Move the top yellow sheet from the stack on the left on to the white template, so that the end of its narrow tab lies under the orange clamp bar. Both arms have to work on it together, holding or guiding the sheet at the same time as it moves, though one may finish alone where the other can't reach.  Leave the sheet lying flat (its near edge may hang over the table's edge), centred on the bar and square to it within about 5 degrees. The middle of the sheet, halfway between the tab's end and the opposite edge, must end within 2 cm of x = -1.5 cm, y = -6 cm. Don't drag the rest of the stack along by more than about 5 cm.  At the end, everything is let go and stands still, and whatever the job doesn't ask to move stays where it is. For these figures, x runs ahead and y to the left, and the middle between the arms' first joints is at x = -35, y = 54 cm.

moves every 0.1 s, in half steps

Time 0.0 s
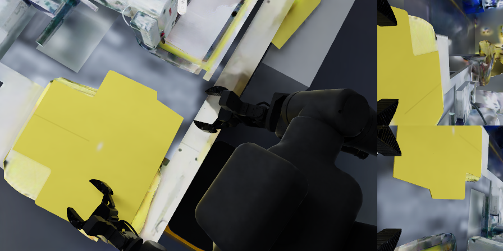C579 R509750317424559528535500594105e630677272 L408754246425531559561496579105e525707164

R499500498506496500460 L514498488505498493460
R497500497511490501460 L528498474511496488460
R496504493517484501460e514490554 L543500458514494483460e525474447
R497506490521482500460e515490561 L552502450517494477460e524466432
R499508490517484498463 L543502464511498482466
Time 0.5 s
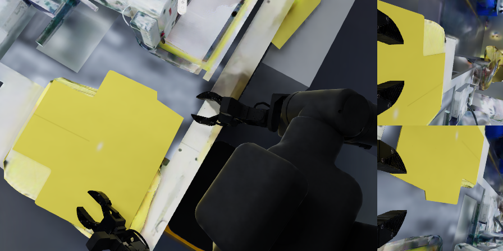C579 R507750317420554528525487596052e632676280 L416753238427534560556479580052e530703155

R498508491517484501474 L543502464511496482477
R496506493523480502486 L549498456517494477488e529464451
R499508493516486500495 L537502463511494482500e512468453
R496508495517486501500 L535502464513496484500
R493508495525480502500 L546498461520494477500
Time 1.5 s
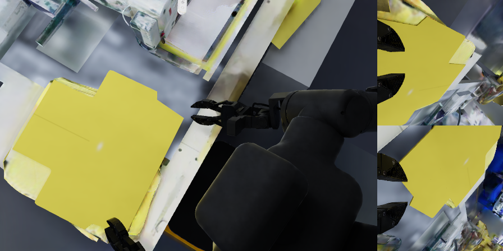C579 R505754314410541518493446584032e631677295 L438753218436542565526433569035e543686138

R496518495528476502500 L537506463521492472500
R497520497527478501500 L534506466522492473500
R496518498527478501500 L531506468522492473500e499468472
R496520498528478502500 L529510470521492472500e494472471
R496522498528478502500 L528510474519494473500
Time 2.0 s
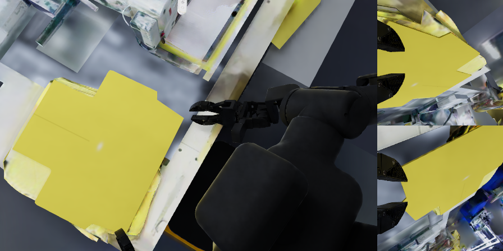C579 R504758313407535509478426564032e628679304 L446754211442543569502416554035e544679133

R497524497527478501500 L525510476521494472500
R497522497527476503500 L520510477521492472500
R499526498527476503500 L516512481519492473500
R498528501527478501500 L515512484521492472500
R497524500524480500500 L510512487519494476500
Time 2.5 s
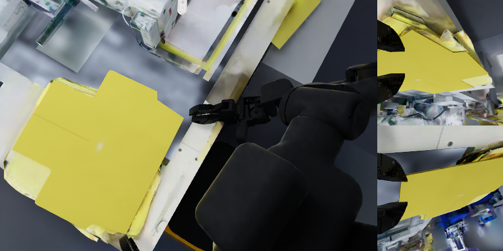C579 R504764312406533497469413538032e623681311 L451756207448542574476409535035e542677130

R497520500520484502500 L505510490514496480500
R498518501517486501500 L503506495513496484500
R500512500511492501500 L502504496508498491500
R498510501508494501500 L500506497506498492500
R500514500511490501500 L500504500509496489500
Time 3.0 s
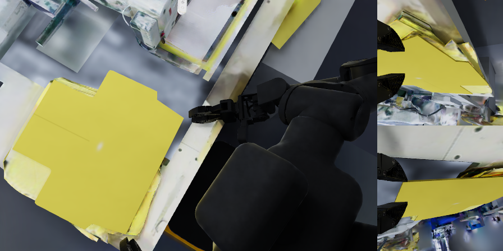C579 R504768312406533492466409523032e620683313 L451757206451541577464410525035e540677129

R500514500514488501500 L501506502511496485500
R498512501511492501500 L501506502508498488500
R498506501506496500500 L501504502
hold
hold
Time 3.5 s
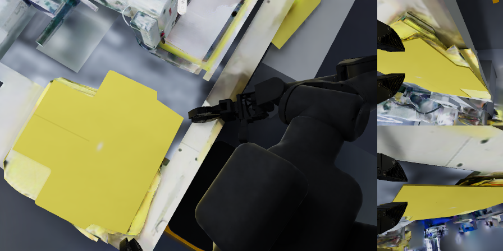C579 R503770312406533489466407516032e618684315 L451758206452541578458412520035e538678129

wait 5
R489510496
R478518495
R464518492
R454518489
R451512489
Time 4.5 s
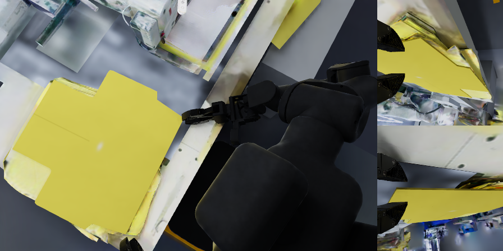C579 R496774311406533489466407515032e614689313 L451758206452541578458412520035e538678129

R451506492
R465502496
R476500497
R489500496498502501468
R496498495498502501468
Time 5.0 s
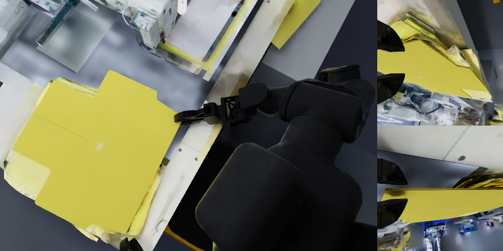C579 R490775310406532490466407516016e610693312 L451758206452541578458412520035e538678129

R500500497499500498479
R500502497499500498491
R500502497499500498491
R500502497500500500491
R500490497496500493491
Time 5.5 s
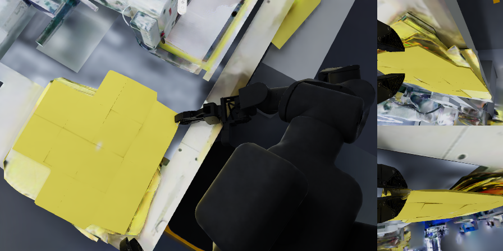C579 R489774310406533490465408517010e610693312 L451758206452541578458412520035e538678129

R499480498493500485491
R496468501492500481491
R494462502490500479491
R494462502491498484491
R497466503493498485491
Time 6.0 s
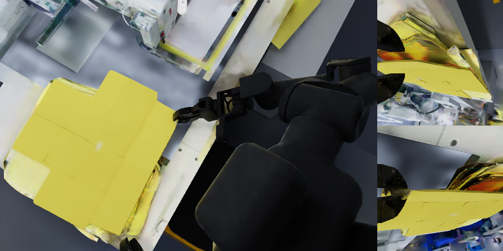C579 R489767310414548486450417524010e614688316 L451758206452541578458412520035e538678129

R498480501496500493491
R497490500
hold
hold
hold
L489508509503500503500
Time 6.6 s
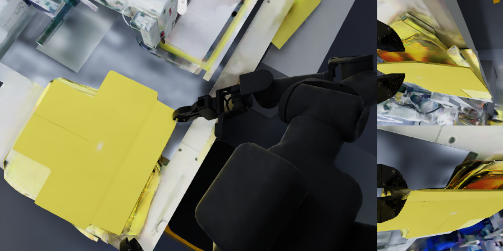C579 R488766310415550486448418525010e615687316 L451759206452540578458412520035e538679129

L480514517502500506500
L474516525504500507500
L472516526504500507500
L479514521
L482508518501500504500
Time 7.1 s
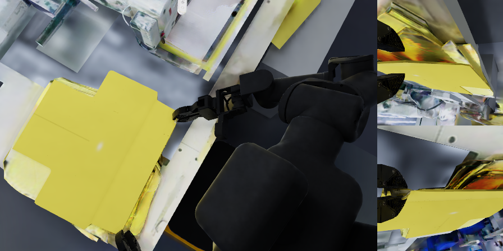C579 R488766310414550486448418525010e615687316 L446762212451536579462409518035e533685133

L486508517
L489506515503500503500
L491506511
L491506511500500503500
L494504508
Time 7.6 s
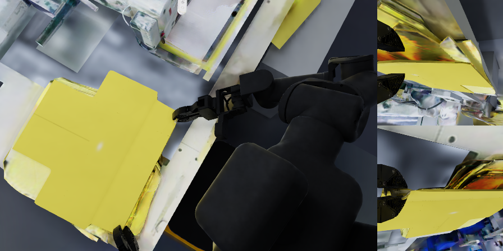C579 R488766310414550486448418525010e615687316 L444764215450535580464408518035e531688135

L494504508
L492504509503498503500
L494504505
L496502501500500500465
L497500500500500500465
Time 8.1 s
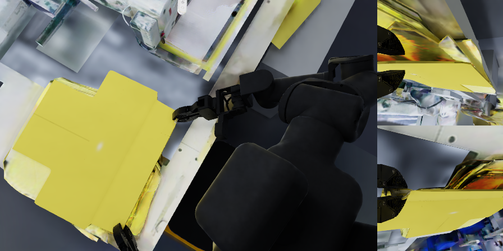C579 R488766310414550486448418525009e615687316 L442765216450533580465408517017e530689136

L498498501500500500476
L500500500500500500491
L500500500500500500491
L500498500500500500491
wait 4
R513500502 L511500501
R522500505 L522500505
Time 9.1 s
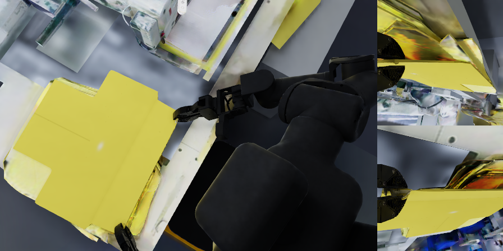C579 R490765311414549486449418525009e616686317 L444764217450533580465408517009e531689136

R548502509 L545502509
R564500513501500502491 L564502513
R552504508 L550502510
R552502508501500502492 L548502509500500500491
R563496515504500505492 L558500516
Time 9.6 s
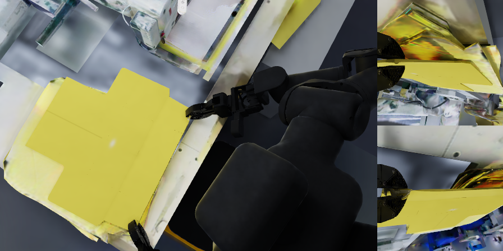C579 R502764313412547487452416524009e622678318 L456764220450533580466407517009e540686137

R574504516504500502492 L570502517500500500491
R575506514503502503492 L568500518501502502491
R575504517502502506492 L567500519
R574504518504500505492 L565502521e522480495
R574504521505500506492 L563500525501502502491e516480494
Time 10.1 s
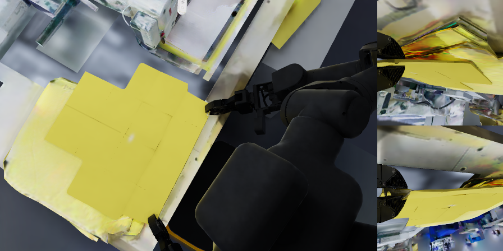C579 R519763318409541490458412522009e627669319 L472764225450532581468407517009e549681138

R575504523505502506492 L565502526
R575508523504502505492 L562502526502504499491
R572506525505502506492 L562500529503502500491
R570506529505502506492 L560500533501502502491
R569506531505502506492 L560500533e506490498
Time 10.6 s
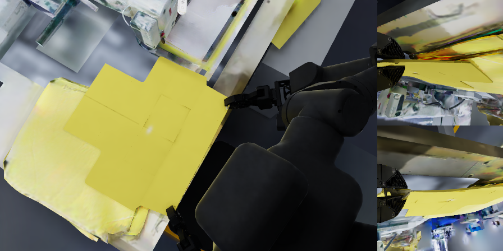C579 R537763324406533494466408519009e629665319 L487764232452530582469406517009e554679141

R567512532504502505492 L557504536501502502491e496498495
R567520535504502505492 L558512540
R562520536505502503492 L554518538500504500491
R556524541 L549520542
R549526539 L545522540e495520515
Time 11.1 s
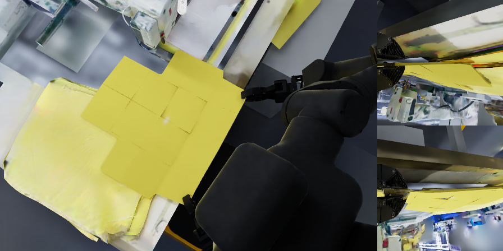C579 R552767333405530496470406517009e628667320 L501768242453530583470406517009e556680143

R543524537502502499492 L538520536e487522509
R532520528 L529516528
R526514525 L524512525
R521508524 L518508521
R518506521 L516506518e483514499
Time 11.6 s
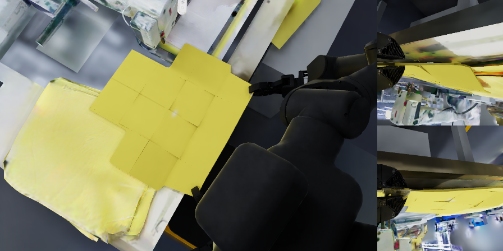C579 R560771339405530497470406517009e625671321 L508771248453530583470406517009e556683146

R513506518 L513506515e478514493
R513504515 L512504514
R512504514 L510504512
R512504514 L510506512
R510504515 L510504512e486512499
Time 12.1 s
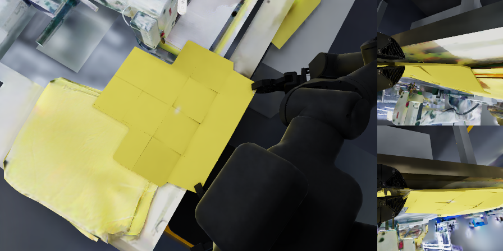C579 R563772342405530497470406517009e623672322 L510771251453530583470406517009e554685146

R508502512 L508504509e479512494
R504502507 L505504506
R504500505 L503502503
R503500503
hold
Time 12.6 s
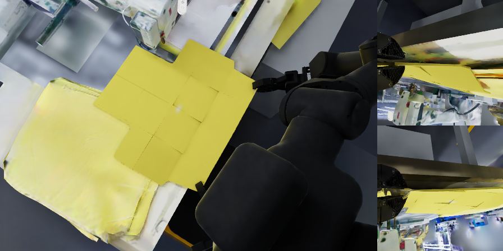C579 R563772343405530497470406517009e623673322 L511772252453530583470406517009e551686146

hold
hold
R500502503500500500540
R500506500500500500540
R502508499500500500540
R506510495500500500534
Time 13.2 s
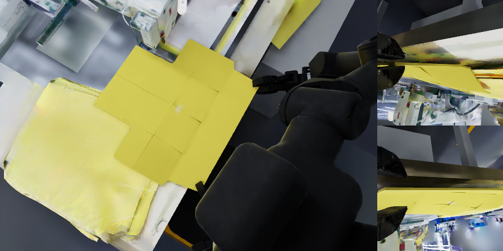C579 R564773343405530497470406516050e623673321 L511772252453530583470406517009e551686146

R503508482502508499522
R498504467504516499512
R492498441504520499505
R485498431505522496500
R482494433503520497500
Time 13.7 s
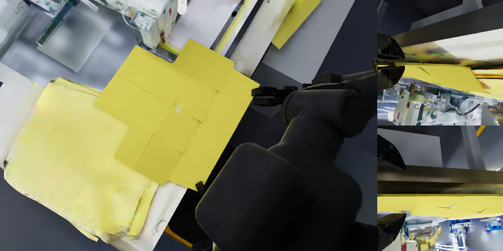C579 R562774331406533512469406516068e630670311 L511772252453530583470406517009e551686146

R478494437504520499500
R472496437506520498500
R471496435504518499500
R469496437504518499500
R467496436503518497500
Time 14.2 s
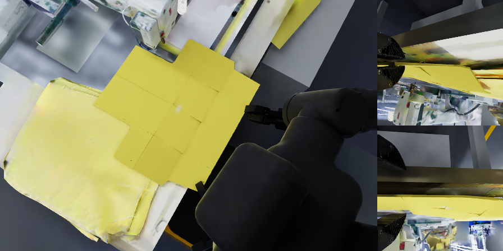C579 R555774316411534529469406516068e635670293 L511772252453530583470406517009e551686146

R466496439502518499500
R462496443504520499500
R462498446506520498500
R463496450504518499500
R473498468502512499500
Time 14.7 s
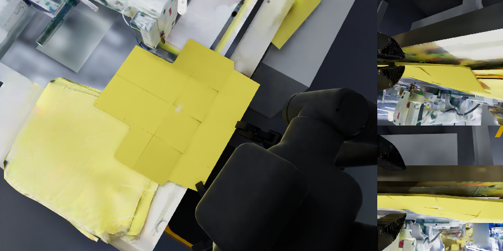C579 R547773303417535544469406516068e634673275 L511772252453530583470406517009e551686146

R473498478502512499482
R476498484504514499482
R474498482503512500487e486518483
R480500486502510499495e489516499
R480498486500506500500
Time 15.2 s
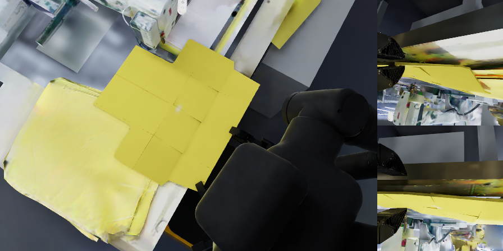C579 R542773299422535553469406517051e630676269 L511772252453530583470406517009e551686146

R484498487500506500500
R488498492503506500500
R486500496503508500500e490516503
R486502496502508499500e488520508
R484500493500504500500
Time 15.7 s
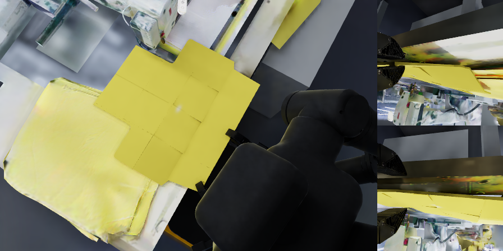C579 R539773297426534558470406517051e628679267 L511772252453530583470406517009e551686146

R493500498500504500460
R497500500500502500460
R498500501500500500460e499504508
R498500501500500500477
R498498501500500500491
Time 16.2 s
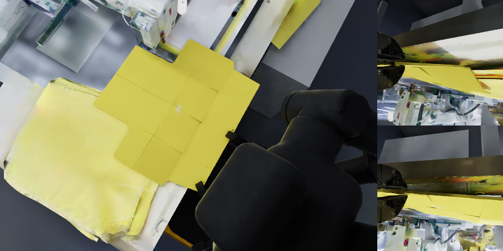C579 R538773297426535558470406517009e628679268 L511772252453530583470406517009e551686146

R498498501500500500492
R498500501500500500492
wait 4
L500500500500502500540
L499502498500502500540
L498502491501500502540
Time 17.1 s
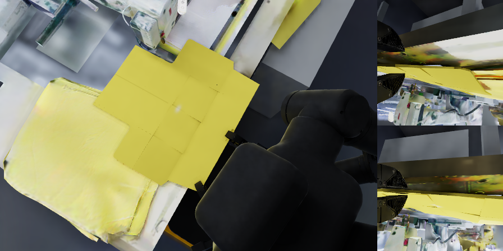C579 R538773297426534558470406517009e628680268 L511772252454530584471406517040e551686145

Re500506518 L497504484501500502523
Re500508524 L495504470500500500511e478496474
L493498458e474488467
R506498495 L488488449
R518498493 L483484438
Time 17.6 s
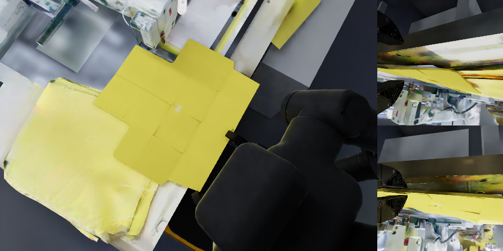C579 R539773297426534558470406517009e628680270 L509771242453529583471406516057e546683138

R522500495 L485486442
R542504493e511492522 L483480446
R562504492e515486527 L477474443
R562506489 L479476447
R566506494 L479474454
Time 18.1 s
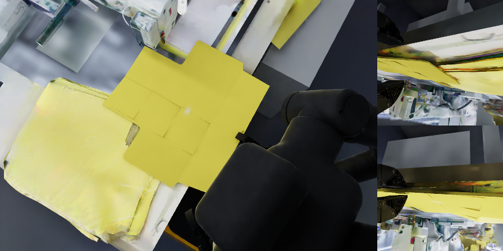C579 R549772295426533558471406517009e631676273 L503766228453529583471406517057e541675129

R574504503 L478470456
R583504508 L477468454
R555504506 L487480472
R551504517 L488480476
R560502530 L482472470e492466481
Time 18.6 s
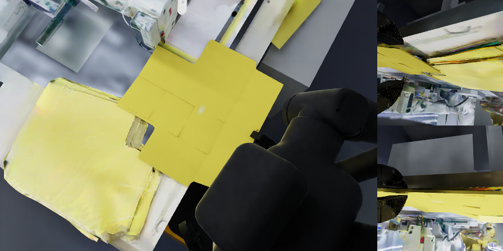C579 R563772298426533558472406518009e635671276 L498760219453529583471406517057e536668122

R575504538 L477468464e486460478
R546504523 L486480478
R539504533 L498492494
R543502550
R555502564
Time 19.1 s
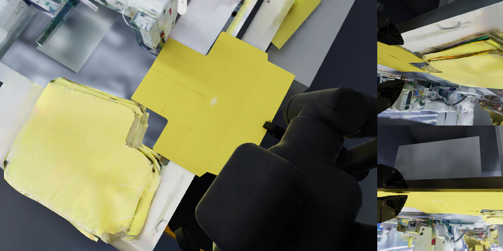C579 R574772307426534558471406518009e637668282 L496757215453529583471406517057e535663120

R534502539503502497491
R532504541
R537502555
R543502571
R528502545
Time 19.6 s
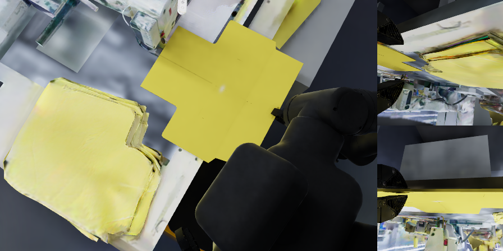C579 R582772319426534559471406518009e638666289 L496757215453529584471406517057e535663120

R529502543
R537502555
R546502572
R529502546
R528502548503502497491
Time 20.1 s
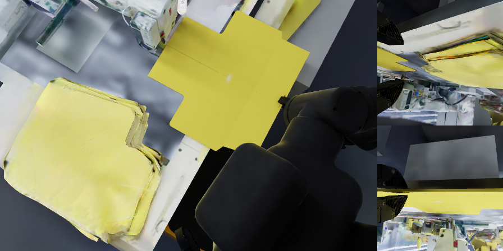C579 R589772330427534559471406518009e637665296 L496757215453529584471406517057e535663120

R534500558
R541500575
R526500549
R526500549
R532502559
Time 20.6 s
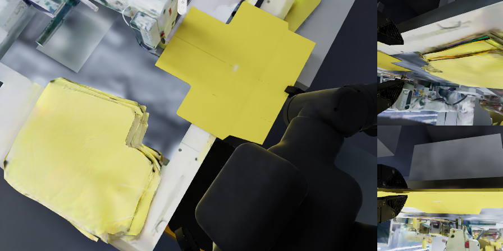C579 R597773342427534559472406519009e636665301 L496757215453529584471406517057e535663120

R540502577503502497491
R524500553
R524498553
R530498559
R533498566
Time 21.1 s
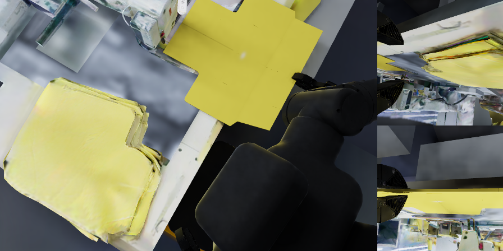C579 R604773355427534559472406519009e634668306 L496757215453529584471406517057e535663120

R526500554
R521500546
R517498541
R513498536
R512498532
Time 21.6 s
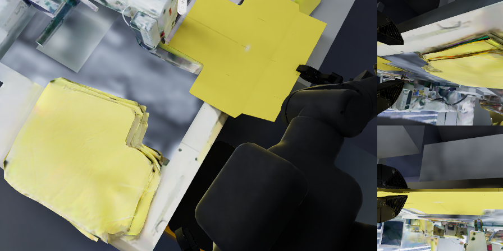C579 R608773362427534560471406520009e631671309 L496757215453529584471406517057e535663120

R509496529
R508496528
R507496526
R507496526e494508500
R507496526e494508500
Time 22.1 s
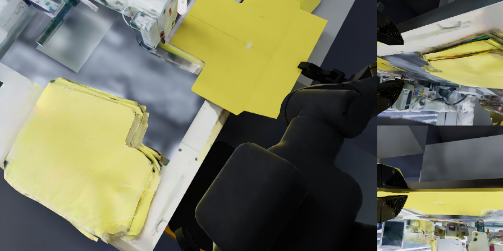C579 R610773365427535559471406520009e629674310 L496757215453529584471406517057e535663120

R507494523506502498492
R503496519
R500496513
R500496513
R500496513
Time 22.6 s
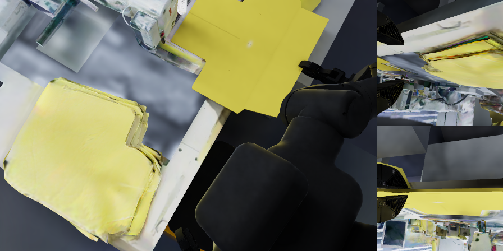C579 R611773367428535560471406519009e629674309 L496757215453529584471406517057e535663120

R500496513
R499498508
R498498507
R498498504
hold
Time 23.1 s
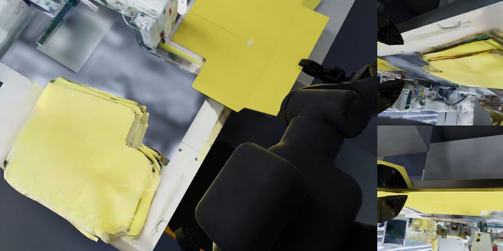C579 R611773368428534560470406518009e629674310 L496757215453529584471406517057e535663120

hold
hold
hold
R492502507500500503492
R484504512502500506491
R470506520502500506492
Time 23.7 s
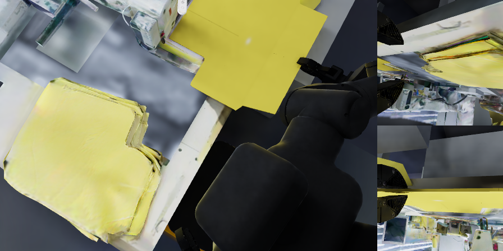C579 R608773370427532561472405516009e627676311 L496757215453529584471406517057e535663120

R460510524502500506492
R473506515
R475506514503500503492
R475506511
R472506513501500504492
